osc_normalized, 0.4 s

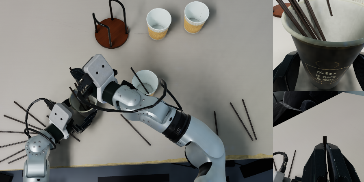R 363 130 193, 52 82 -25, 81 -56 -15, 3. L 328 124 41, 74 -63 -26, -65 -76 1, 61. Camera 65 -18 939, 32 0 -95, 1 -100 0

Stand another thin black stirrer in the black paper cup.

[-0.056, -0.031, -0.196, -0.013, -0.031, 0.015, 1.00, 0.000, 0.000, 0.000, 0.000, 0.000, 0.000, -0.42]
